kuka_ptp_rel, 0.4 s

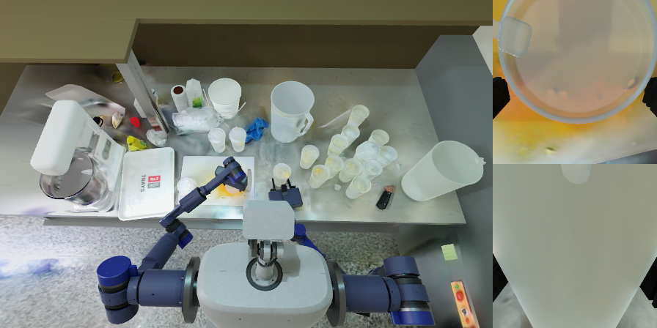R joints -74 82 47 -101 -79 34 81, 505 -112 45, 98 17 -9, 17 -98 0, 67. L joints 21 100 -39 -73 -31 109 -34, 469 127 30, 0 0 -100, -37 -93 0, 81. Camera -3 37 1286, 43 2 -90, 2 -100 -1

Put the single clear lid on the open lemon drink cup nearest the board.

R: GRIP(64.2)
L: PTP_REL {A1 -0.30, A2 0.20, A3 0.01, A4 0.62, A5 -0.07, A6 -0.25, A7 0.11}
L: GRIP(82.0)
